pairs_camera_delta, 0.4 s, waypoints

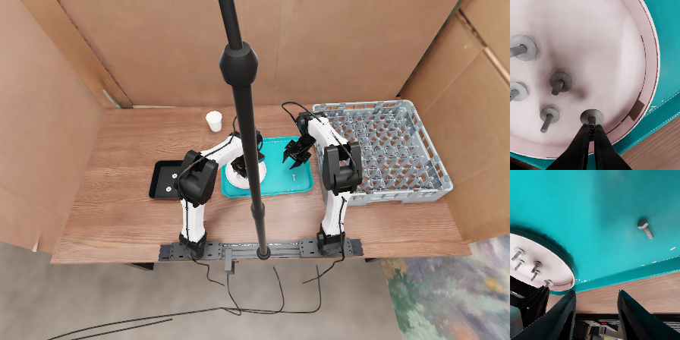R 140 -26 1024, -39 60 70, 77 63 -11, 33. L -37 26 1051, 6 51 86, 75 55 -37, 3. Camera 989, -2 -49 -87

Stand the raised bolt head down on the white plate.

R: position x=+5 y=+4 z=+0 rotation rx=+5.1 ry=-1.0 rz=-9.5 grip=+1 | L: position x=-7 y=+8 z=+16 rotation rx=+1.2 ry=-2.3 rz=+0.9 grip=-3
